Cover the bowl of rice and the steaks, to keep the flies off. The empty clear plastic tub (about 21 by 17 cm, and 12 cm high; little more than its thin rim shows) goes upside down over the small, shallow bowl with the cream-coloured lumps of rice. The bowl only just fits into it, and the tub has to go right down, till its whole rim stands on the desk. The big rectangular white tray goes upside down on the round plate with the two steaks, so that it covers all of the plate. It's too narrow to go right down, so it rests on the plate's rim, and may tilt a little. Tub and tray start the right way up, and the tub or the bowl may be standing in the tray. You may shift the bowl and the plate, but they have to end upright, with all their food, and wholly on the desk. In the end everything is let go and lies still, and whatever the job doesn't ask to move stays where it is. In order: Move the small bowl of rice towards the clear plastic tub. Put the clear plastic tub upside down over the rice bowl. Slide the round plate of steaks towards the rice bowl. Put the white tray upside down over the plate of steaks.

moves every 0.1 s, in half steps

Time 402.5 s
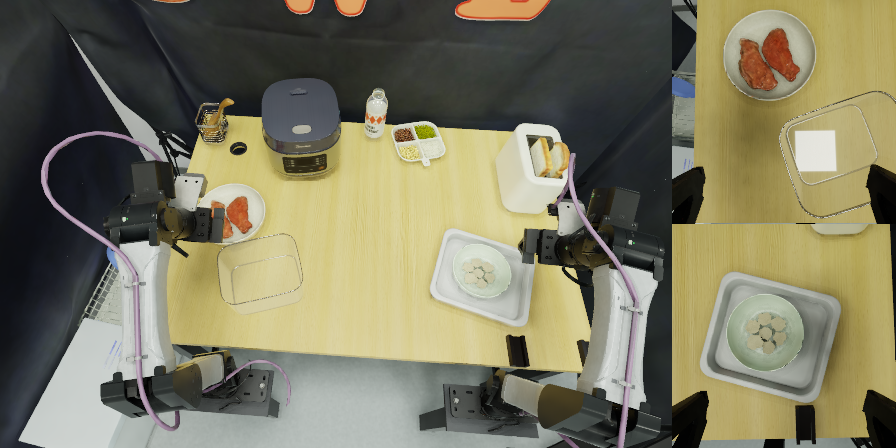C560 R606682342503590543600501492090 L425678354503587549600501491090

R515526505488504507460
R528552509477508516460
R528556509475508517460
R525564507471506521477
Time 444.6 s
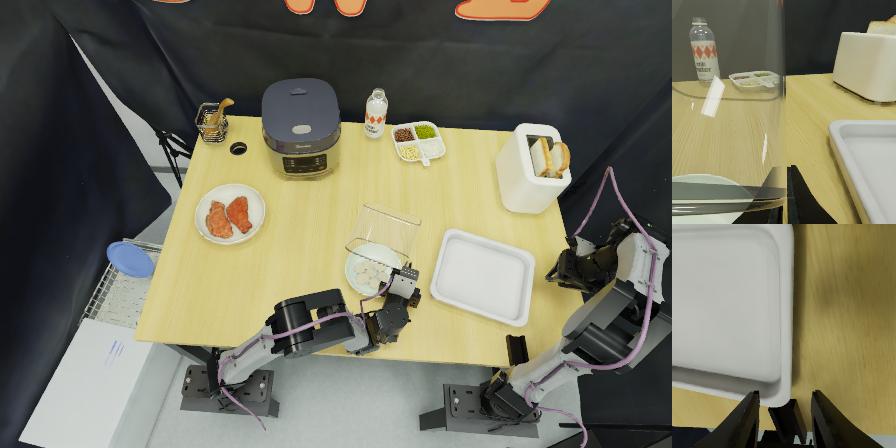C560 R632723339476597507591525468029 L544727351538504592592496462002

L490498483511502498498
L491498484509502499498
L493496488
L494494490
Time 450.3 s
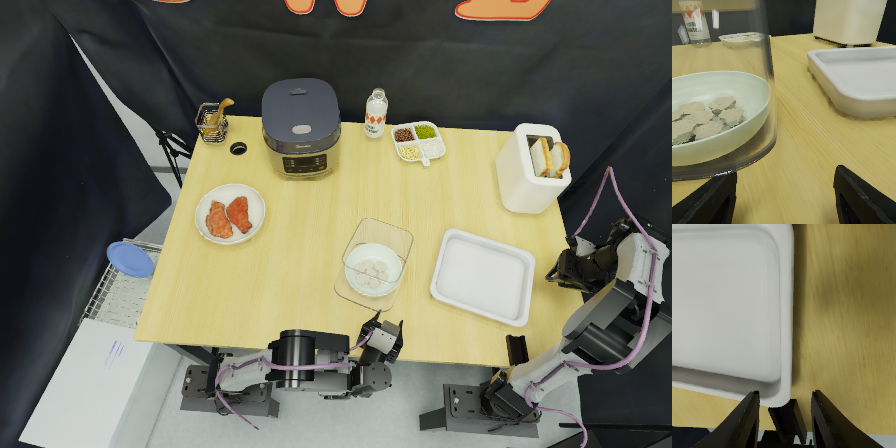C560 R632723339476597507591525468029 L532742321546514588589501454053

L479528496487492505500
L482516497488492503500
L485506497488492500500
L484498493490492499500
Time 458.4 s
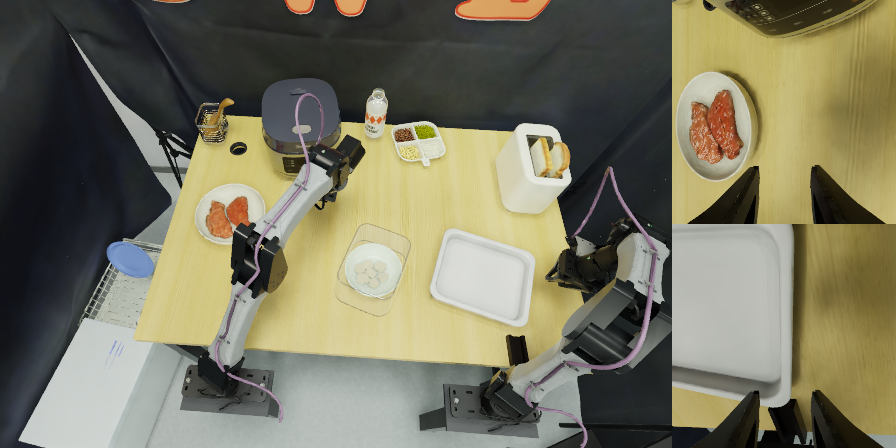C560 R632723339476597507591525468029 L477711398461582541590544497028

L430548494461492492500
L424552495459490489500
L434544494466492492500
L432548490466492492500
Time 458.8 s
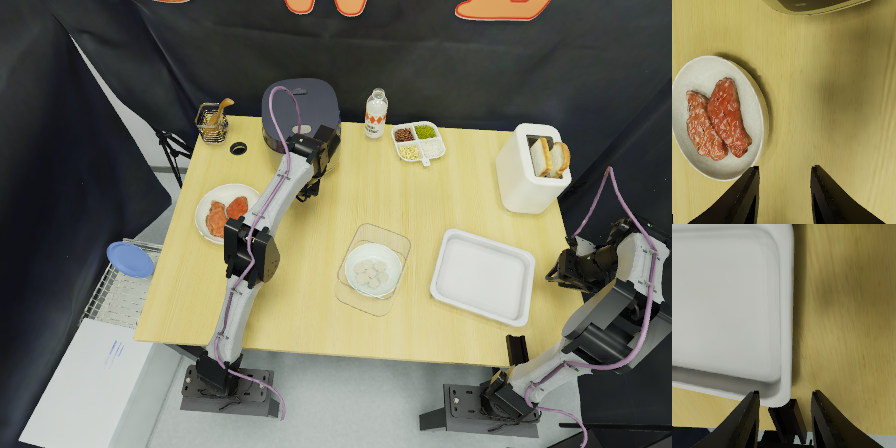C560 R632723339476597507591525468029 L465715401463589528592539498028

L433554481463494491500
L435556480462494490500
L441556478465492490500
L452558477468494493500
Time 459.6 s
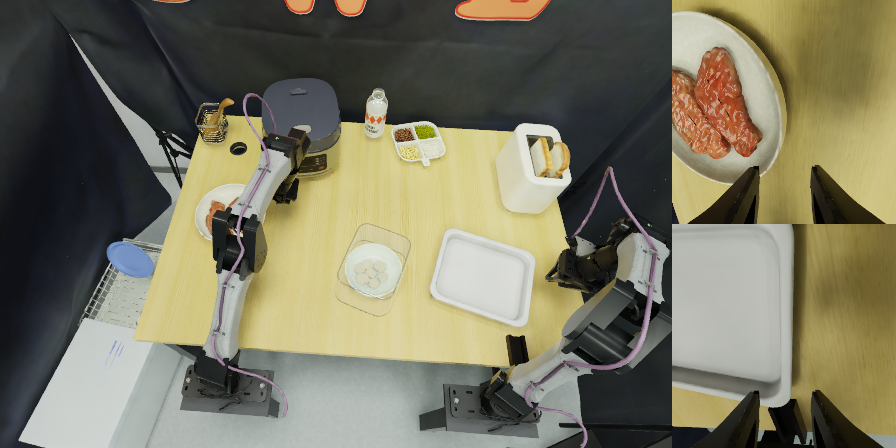C560 R632723339476597507591525468029 L452727399466594509594534494028

L485522486489496497500
L483518487491496496500
L481522483489496497500
L480522481489496497500
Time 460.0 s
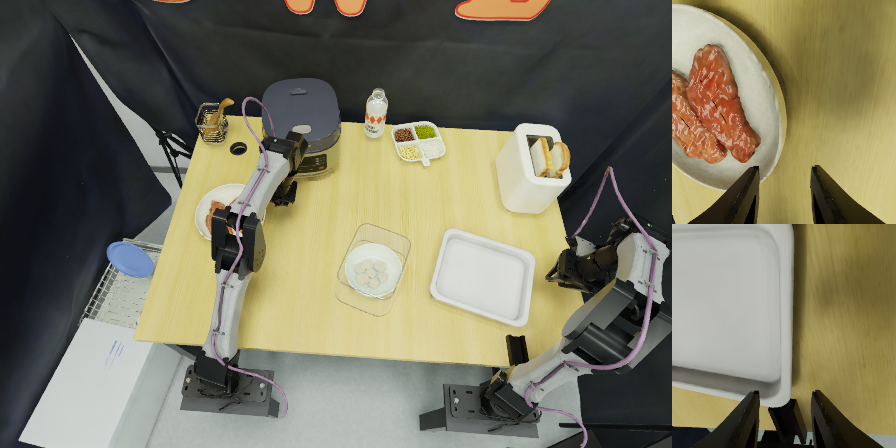C560 R632723339476597507591525468029 L450731399467594507594534493028

L484512484491496496500
L489504485494496497500
L492498486494498497500
L493498483494498497500
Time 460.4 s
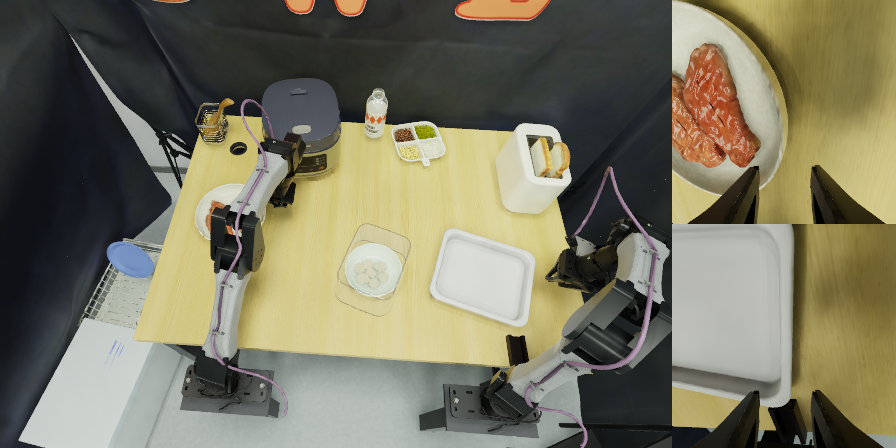C560 R632723339476597507591525468029 L449733399467594506594533494028

L493496483492498498500
L492496482492496498500
L493492483494496497500
L493492483494496497500
L493492483494496497500
L493492483494496497500
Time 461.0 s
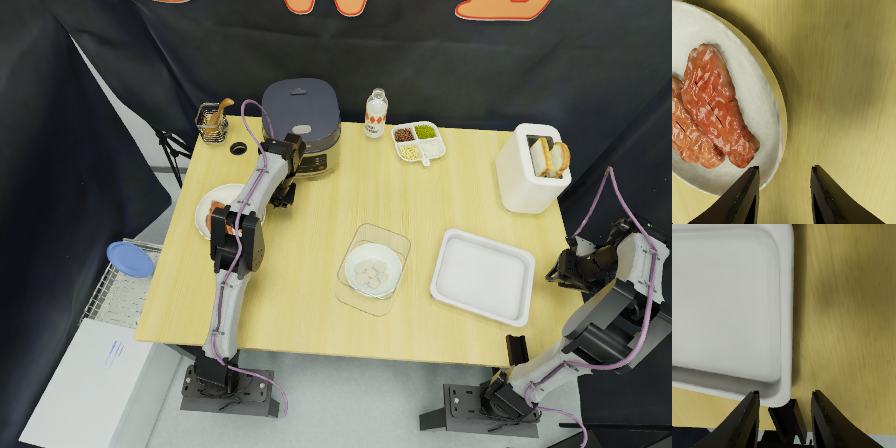C560 R632723339476597507591525468029 L449733399467594506594533493028

L493492483494496497500
L493492483495496499500
L495492487
L497492490
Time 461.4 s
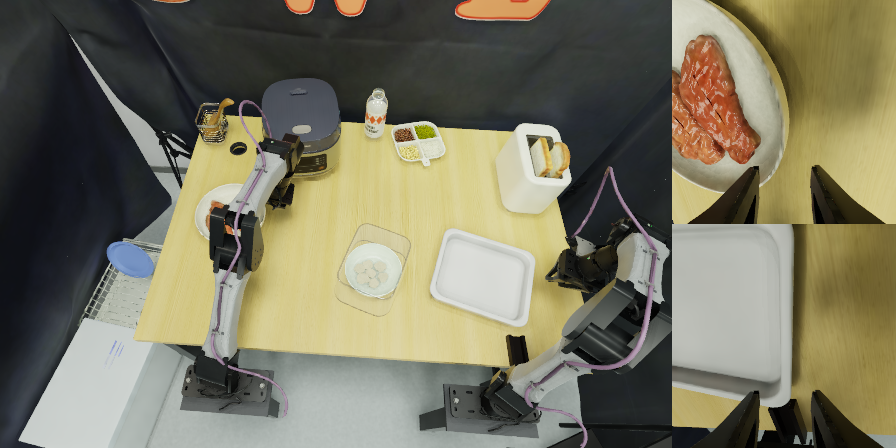C560 R632723339476597507591525468029 L449733398468595503594532493028

L498492492
L499492494
L499492494
L499492494
L499492494
L499492494
L499492494
L500492496
L500494496
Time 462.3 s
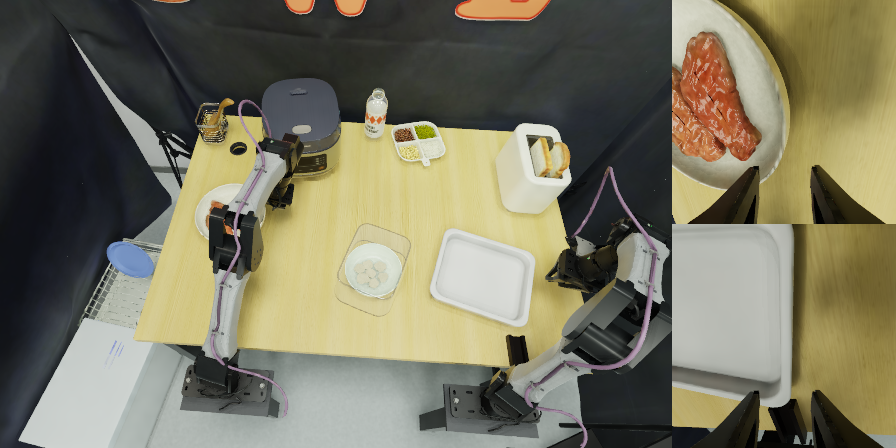C560 R632723339476597507591525468029 L449733397468595503594532493028

L501496497
hold
hold
hold
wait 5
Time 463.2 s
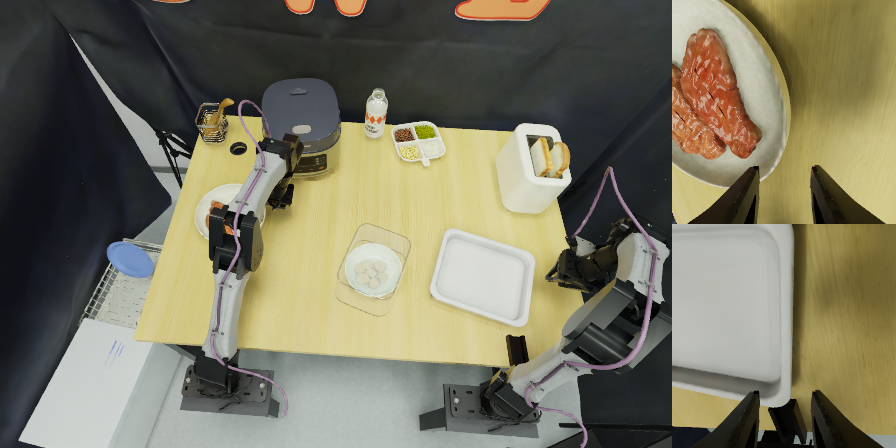C560 R632723339476597507591525468029 L448732397468595502594532494028

hold
hold
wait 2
L491522505
L485540506
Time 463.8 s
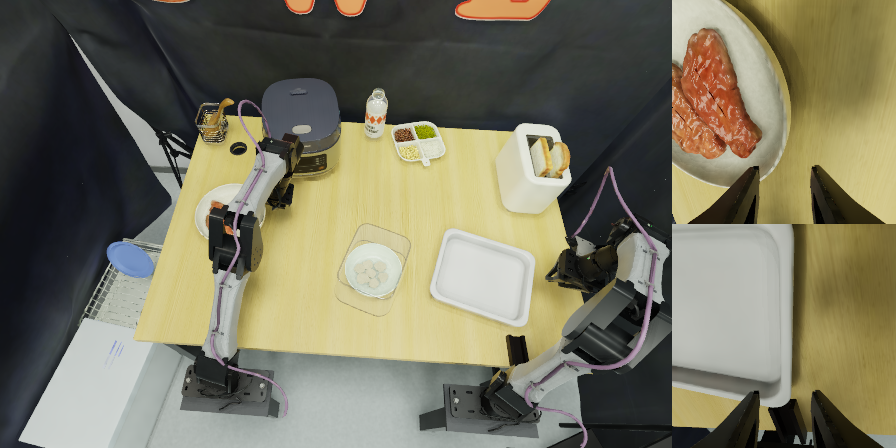C560 R632723339476597507591525468029 L448733397468595502594532494028

L482554508
L485542513
L487536517
L489532518503504498500
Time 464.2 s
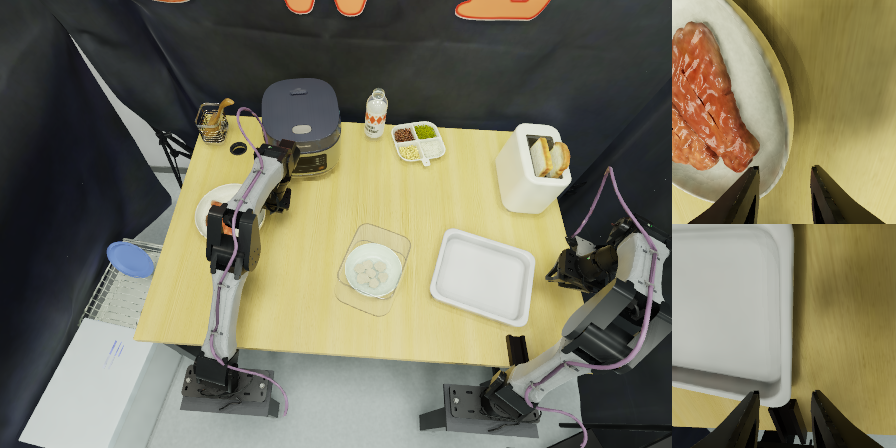C560 R632723339476597507591525468029 L446739397468595502594532495028

L490536510
L489532509
L489532509
L491528508
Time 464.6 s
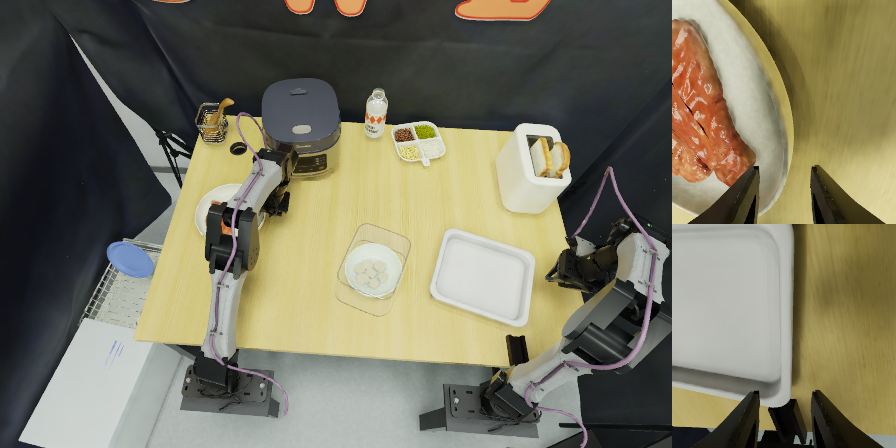C560 R632723339476597507591525468029 L445742397468595501595532495028

L492526509
L491526508
L492520509
L493514508
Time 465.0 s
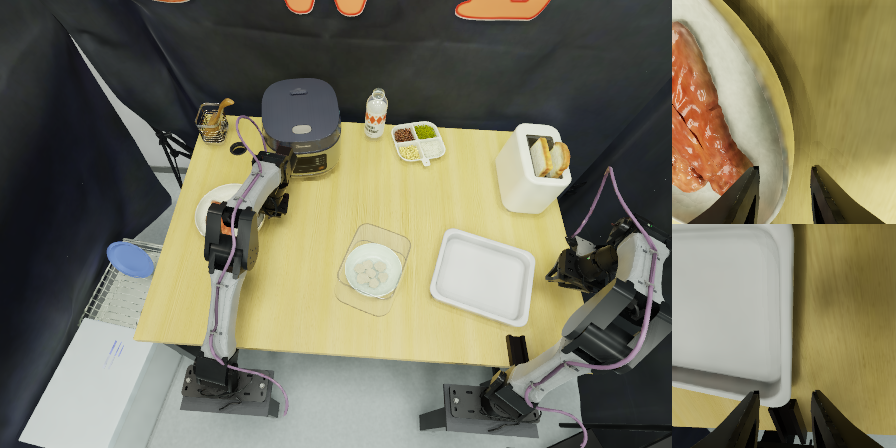C560 R632723339476597507591525468029 L444745397468595502595532495028

L495512507
L496512505
L496512505
L497512502
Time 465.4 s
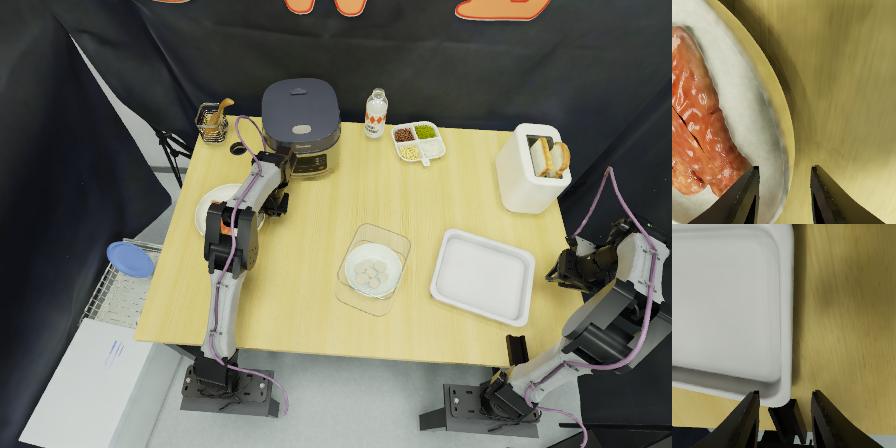C560 R632723339476597507591525468029 L444745397468595502595532495028

L497512502
L495512503
L495510503
L496510505
L495510503
L496510505
L496510505
L496510505
L495510503
L495510503
L497510502
L497510502
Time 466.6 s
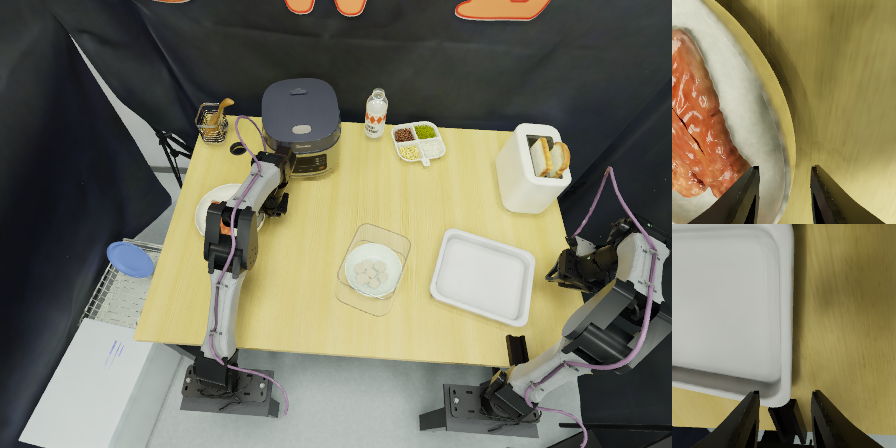C560 R632723339476597507591525468029 L444745398468595503595532495028

L498510501
L498510501
L498510501
L498510501
L498510501
L497510499
L497510499
L497508499
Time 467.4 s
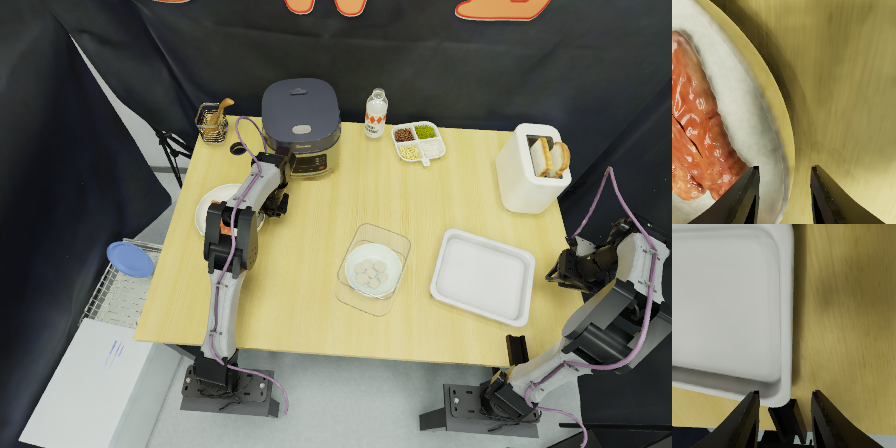C560 R632723339476597507591525468029 L444745398468595503595532494028

L498504501
L497504499
L497504499
L497504499
L500504500498500501472
L500504500498500501472
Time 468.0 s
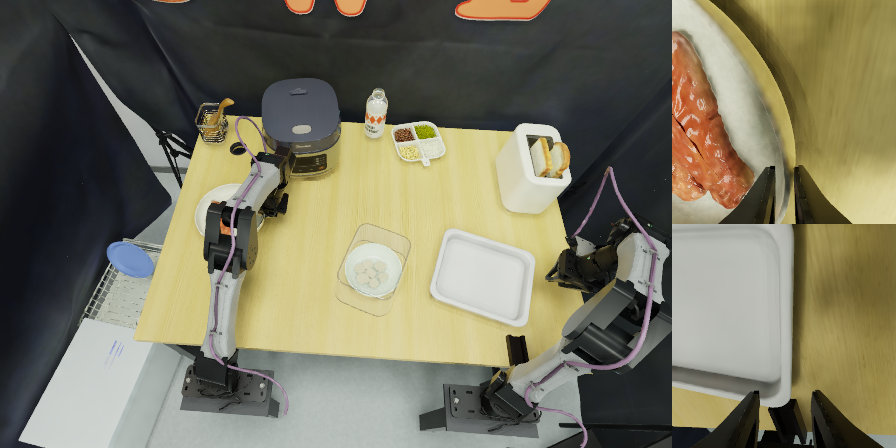C560 R632723339476597507591525468029 L444745398469595503595532494008

L500504500499500503490
L497504499499500503494
L497504499499500503494
L497504499499500503494
L507504492499496503494
L517504481499492503494
L527504471499488503494
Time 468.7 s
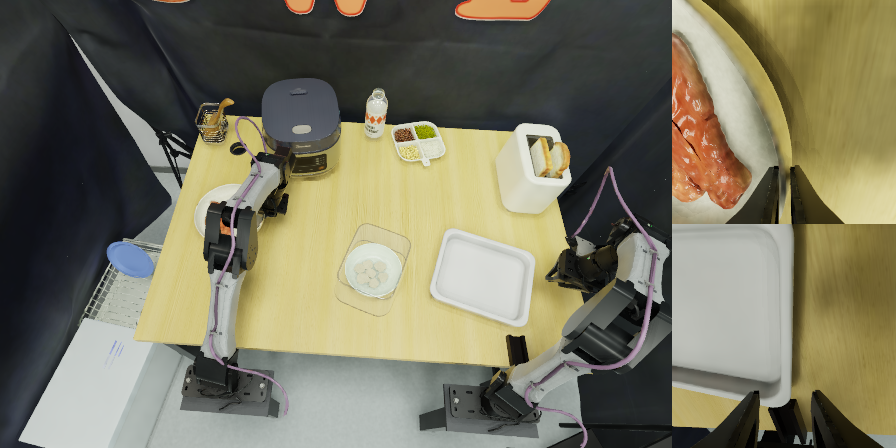C560 R632723339476597507591525468029 L444746397468595503595532494006

L534506462499484503494
L543504455498480501494
L548504452497478499494
L551504445497476499494
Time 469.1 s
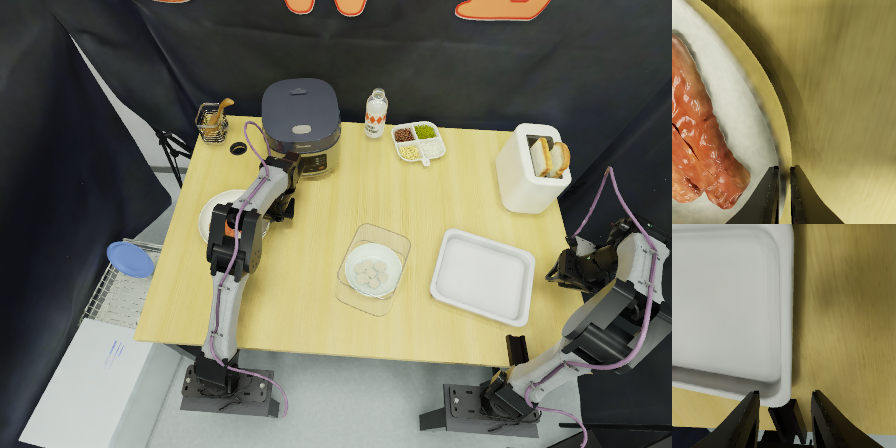C560 R632723339476597507591525468029 L448746393467594502594533500006

L555504439496474498494
L558504432496472498494
L560504428496470498494
L558504425495468499494
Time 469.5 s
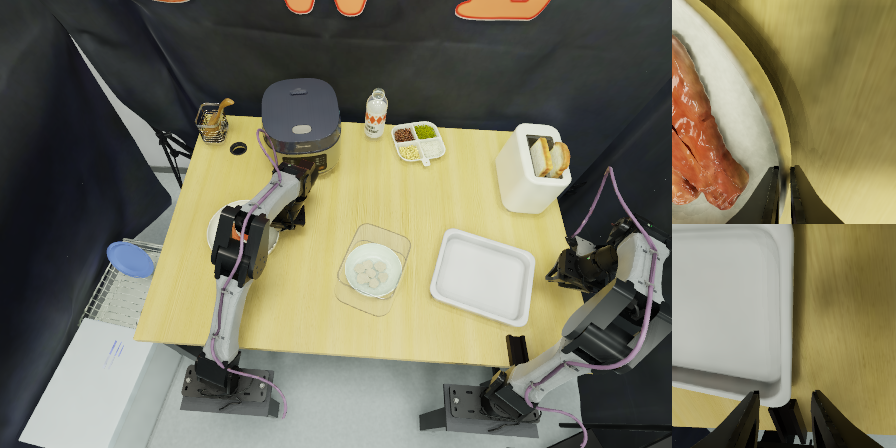C560 R632723339476597507591525468029 L456746386468595499594532509006

L557504423495466499494
L554504425495468499494
L547504429494470501494
L539504439494474501494
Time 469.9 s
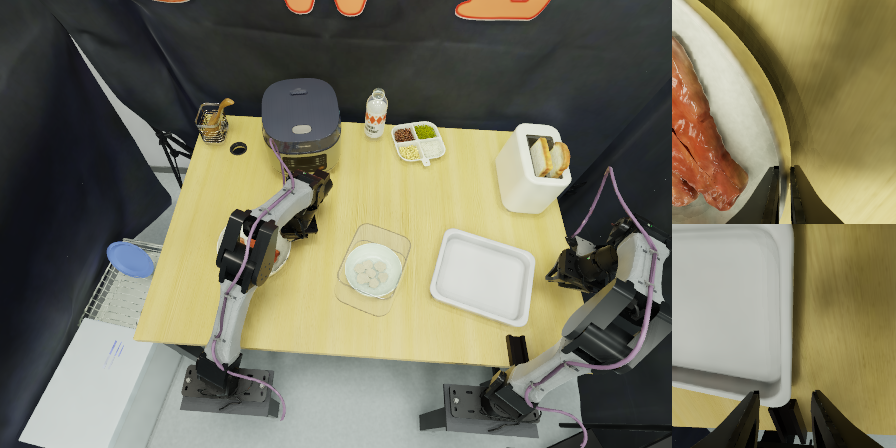C560 R632723339476597507591525468029 L465746377470595496593531522006

L523504452494480501494
L519504457492482502494
L516504459492484502494
L517504458492486502494
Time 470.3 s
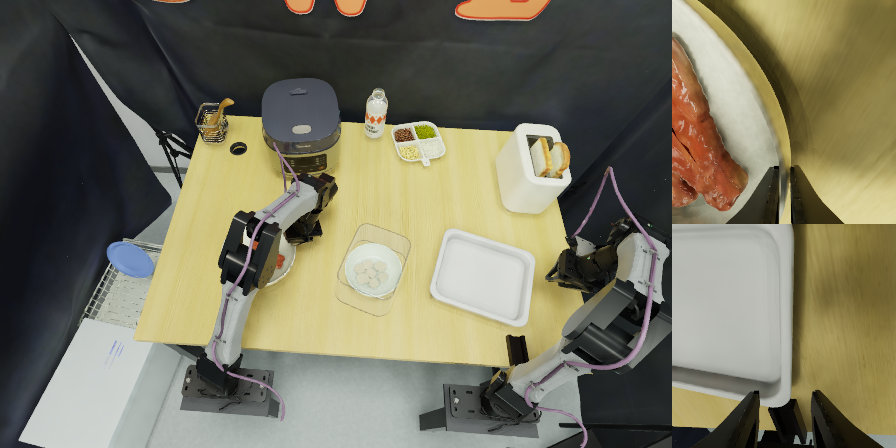C560 R632723339476597507591525468029 L467746375470595494591530528006

L519504457492488502494
L517504458492488502494
L518504460492488502494
L517504461492488502494
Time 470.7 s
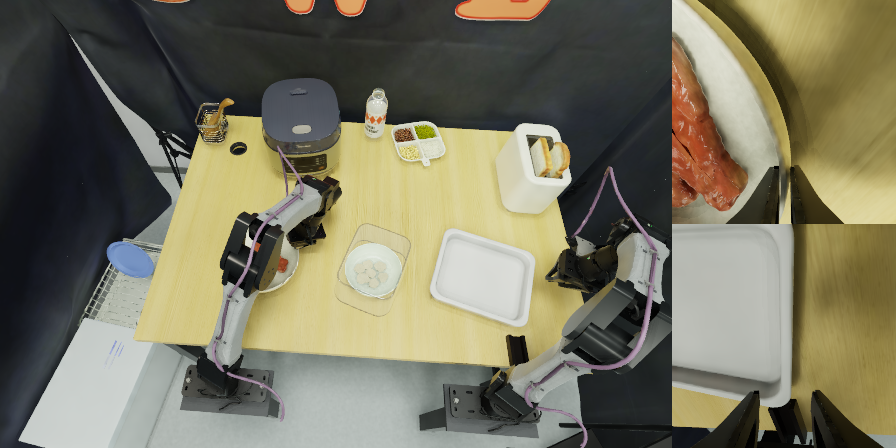C560 R632723339476597507591525468029 L470746372471595493590530531006

L514504464492490502494
L509504467492492502494
L506504471492494502494
L504504475492494502494
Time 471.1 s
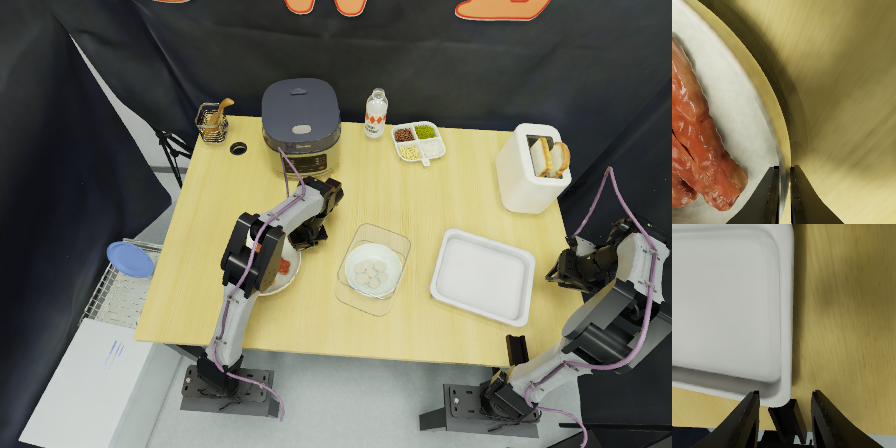C560 R632723339476597507591525468029 L471746370471595492589530533006

L504504475492496502494
L504504475492496502494
L504504475492496502494
L504504475492496502494
L504504475492496502494
L504504475492496502494
L503504477492498502494
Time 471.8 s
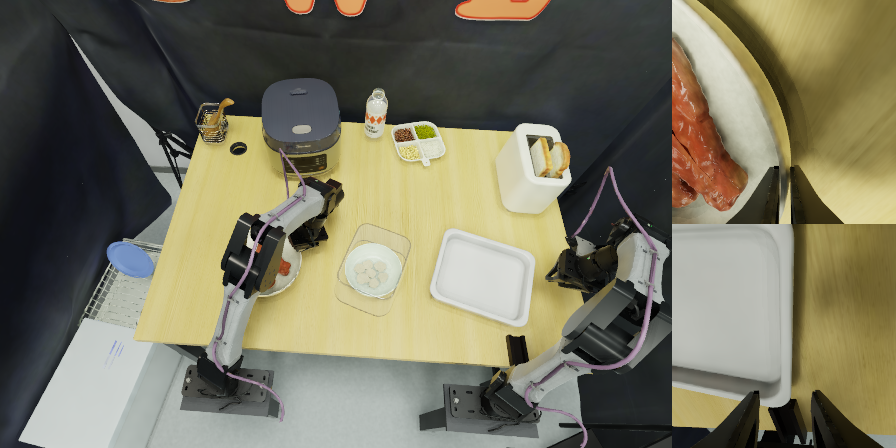C560 R632723339476597507591525468029 L471746370471595492589530534006

L501502481492498502494
L498502485492498502494
L498502485495498503494
L496502486495500503494
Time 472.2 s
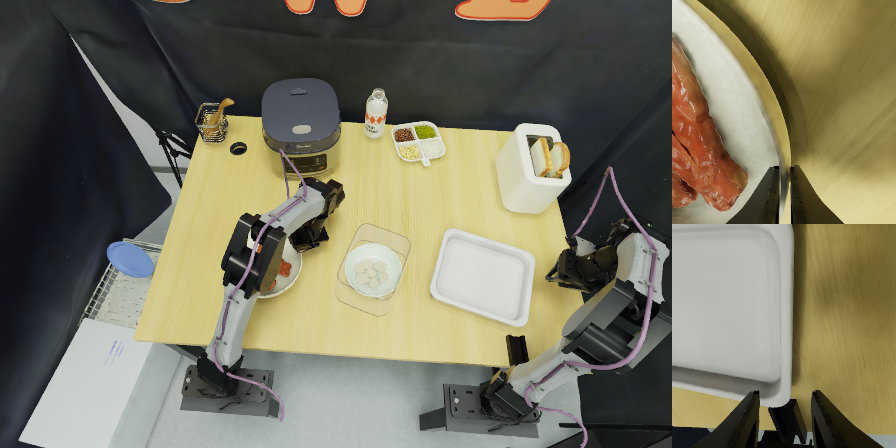C560 R632723339476597507591525468029 L472746369471595491589530535006

L496502486495500503494
L497502488495500503494
L497502488495500503494
L497502488495500503494
L498502489495500503494
L496502489495500503494
L498502489495500503494
L498502489495500503494
L498502489495500503494
L498502489495500503494
L498502489495500503494
L497502490495500503494
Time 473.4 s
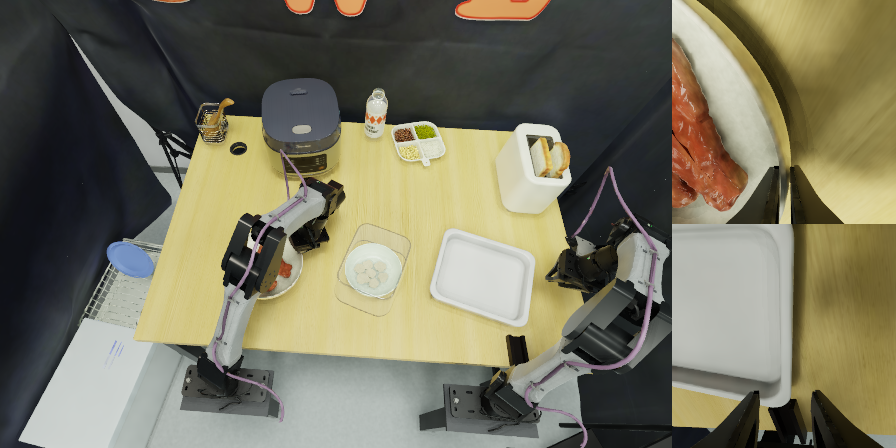C560 R632723339476597507591525468029 L472746368472595490589530535006

L495502491495502503494
L493502495
L491502496
L493502495
R493530504500500500510 L493502495496502505524
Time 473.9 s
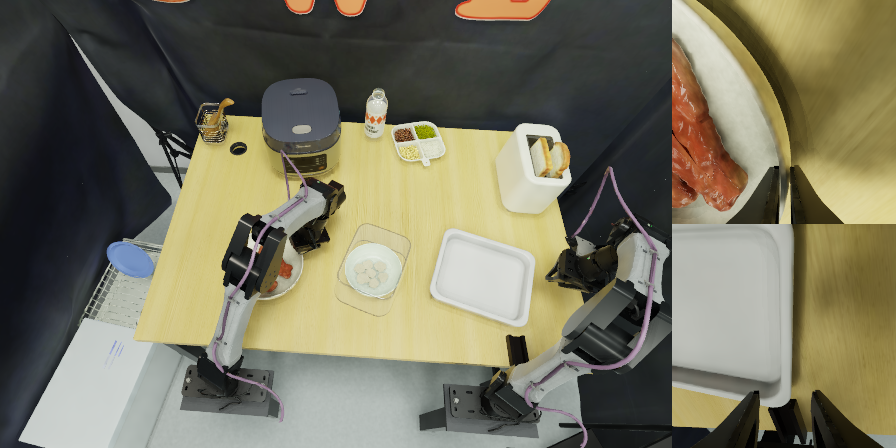C560 R632723339476597507591525468031 L472746368472595490589530535008

R486558508500500500510 L491502496496502505524
R482584508500500500506 L492502498498502504519
R489562513 L495504503
R499536519 L505476509
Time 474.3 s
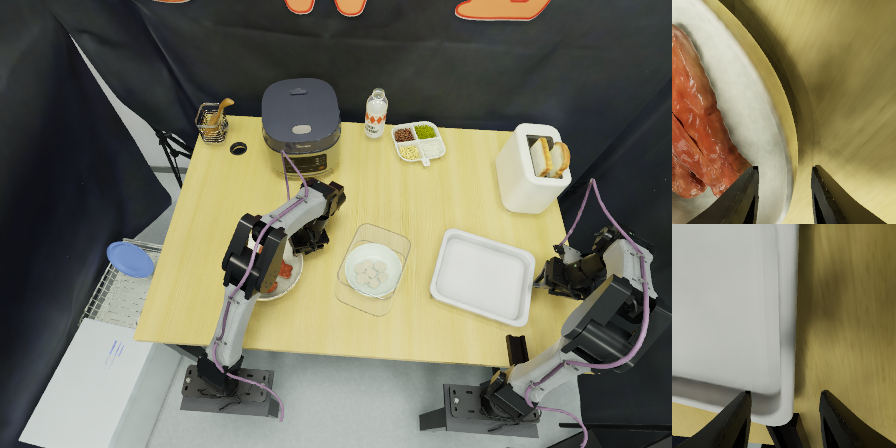C560 R629733338475597505591525468039 L472745366470595487588532534029

R506514519505502497500 L513448511
R504510511 L515450514
R500510507 L506440519503500498500
R498510504 L493434516501498497500
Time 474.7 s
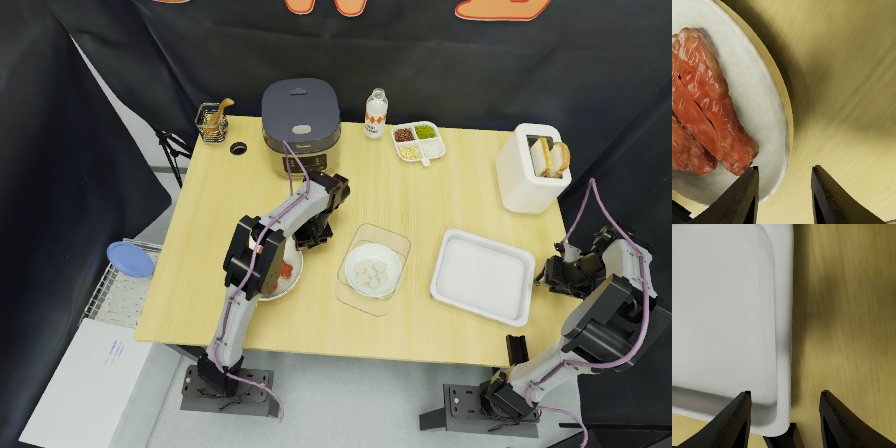C560 R630733340477597507591524468039 L474737368471595489589531534029

R498510504 L487418521503498494500
R497508502 L468418525506500487500
R497510502 L446422526506500483500
R497510502 L431418528507502480500
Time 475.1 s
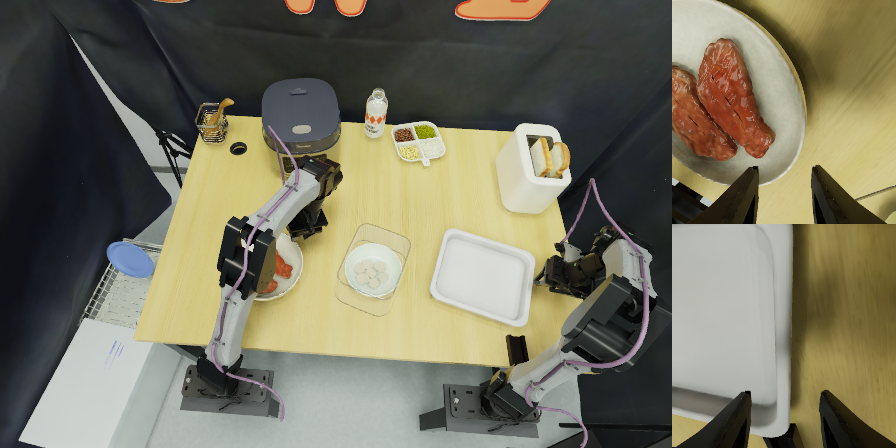C560 R630733340477597508592524468039 L470727370477597488589526536029

R497510502 L448432525509504483500
R497510502 L449438520511508482500
R497510502 L444442516511508482500
R496508500 L432440514511508480500
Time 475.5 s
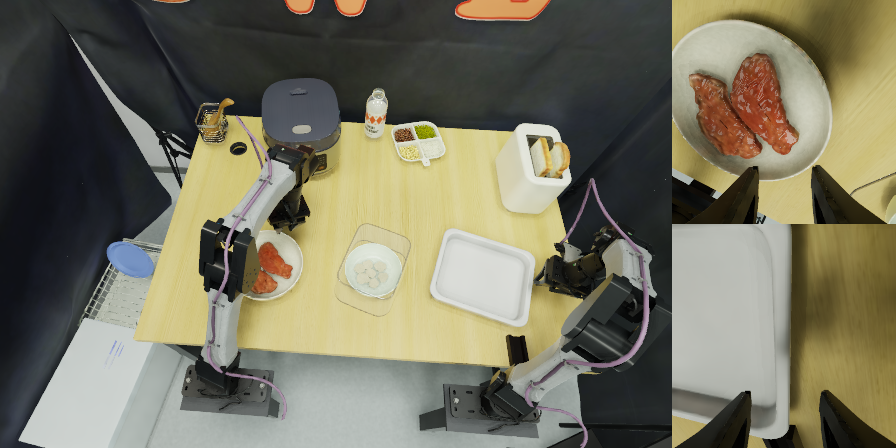C560 R630734340477597507591524467039 L462719371484598490591518537029

R496506500 L440450516512506484500
R496502500 L437454511511506487500
R497502502 L437458504511508487500
R497502502 L428456500511508487500
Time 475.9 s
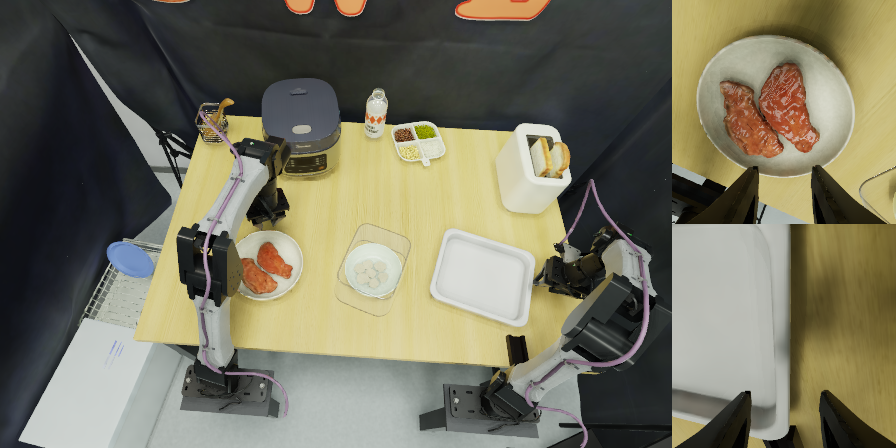C560 R630734340477597507591524467039 L451713371491599491592512538029

R497502502 L438458505514506488500
R497502502 L436456505517506490500
R497502502 L435460498517506490500
L425458494519506489500
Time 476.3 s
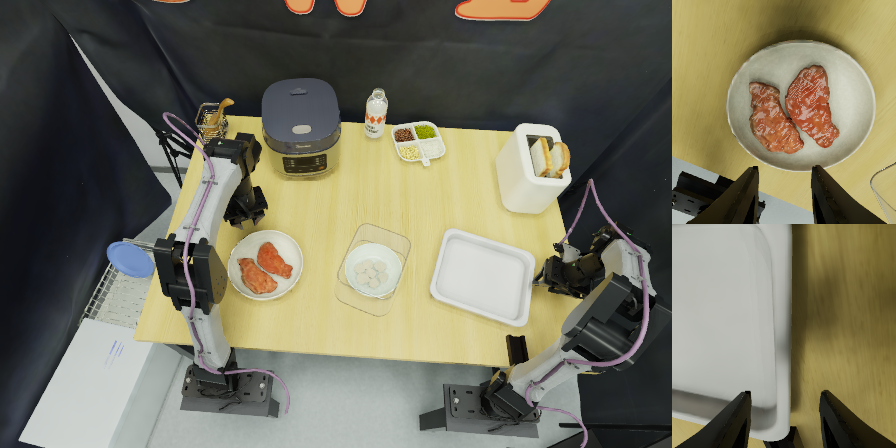C560 R630734340477597507591524467039 L441708368496600493591506540029

L438462505518504492500
L438460505522504494500
L436462502522506494500
L425458494525504495500
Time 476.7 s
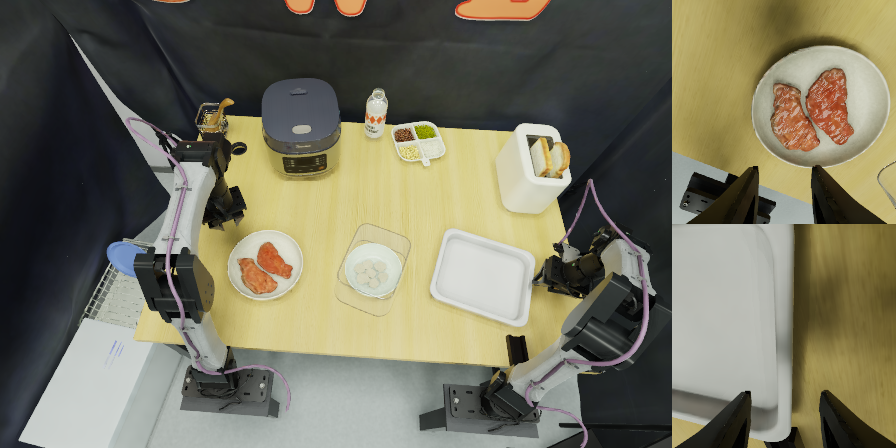C560 R630734340476597507591525467039 L431703365500600497591501542029

L436462500526504497500
L437460499527504498500
L436462497528504500500
L424460493531502501500
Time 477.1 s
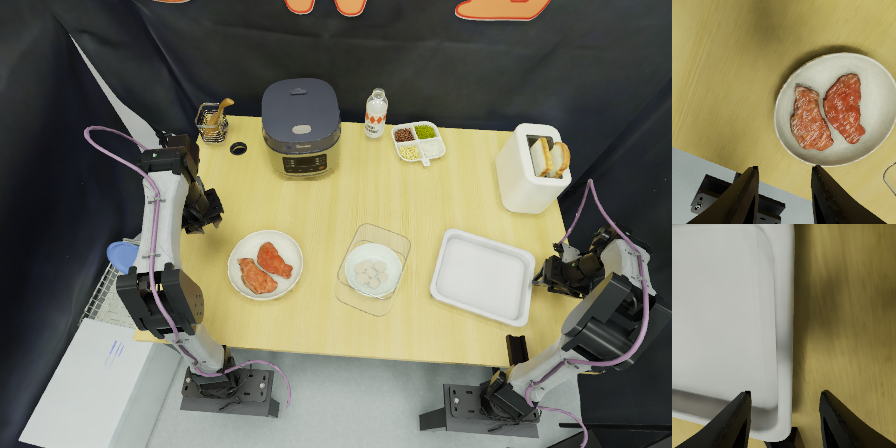C560 R630734340476597507591525467039 L423699361503600503590496544029

L435464498527502503500
L438462496529504506500
L437462495530504508500
L425458486531502510500
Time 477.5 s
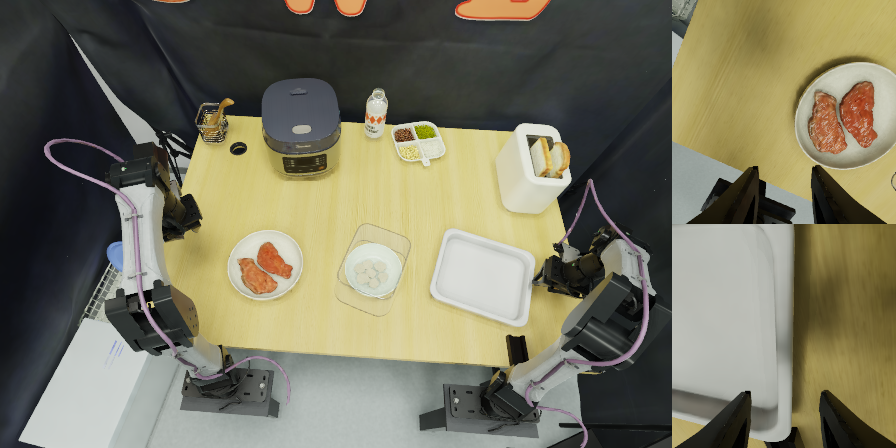C560 R630734340476597507591525467039 L411695355502599511588493548029

L434460494529500511500
L438460492530502513500
L436462488530502515500
L424456479532500519500
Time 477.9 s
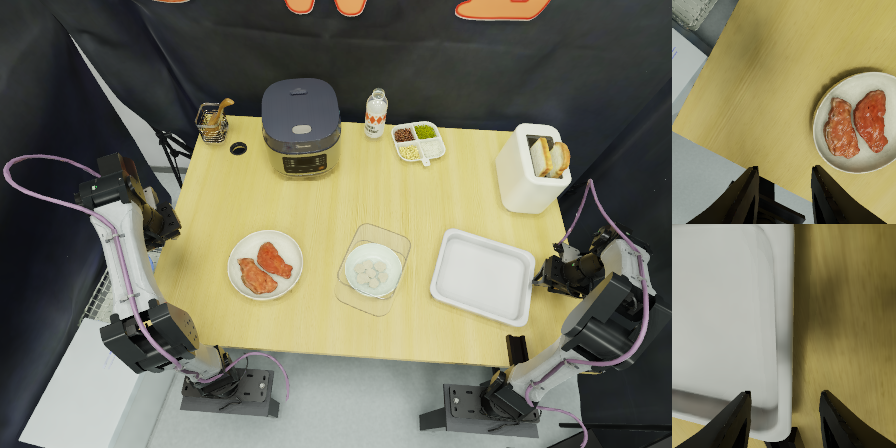C560 R630734340476597507591525467039 L403690349499598519586491551029

L434458489529500518500
L438456489529502523500
L434458485528502525500
L427454477529500527500
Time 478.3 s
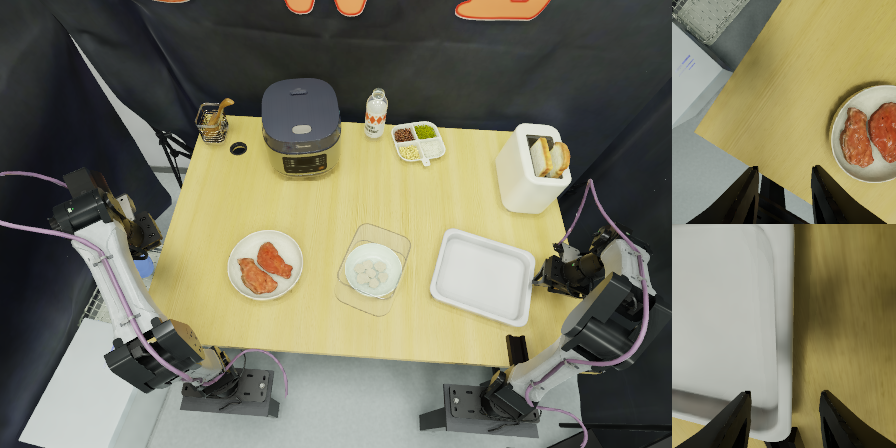C560 R630734340476597507591525467039 L395686342492596527584492554029

L434454485527500526500
L444456491525502527500
L449462495522502526500
L449464495519502526500
